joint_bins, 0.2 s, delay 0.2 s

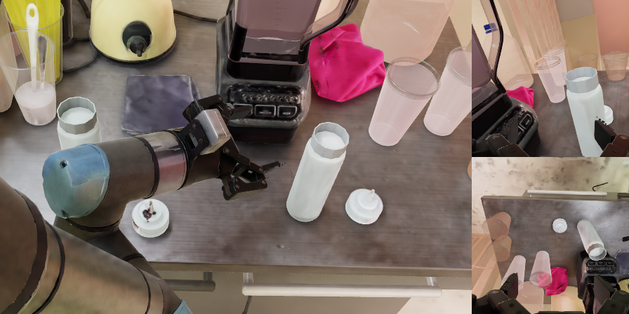R joints 45 -126 111 -96 -71 -42, 377 -369 412, 47 0 -88, -1 100 -1, 87. L joints 41 -59 125 -226 -96 -160, 512 -127 179, 53 -78 -34, -85 -45 -28, 87. Camera -3 0 801, 61 -11 -79, -3 -99 12

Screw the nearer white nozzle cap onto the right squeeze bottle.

128 128 128 128 128 128 254 124 136 130 114 128 112 255
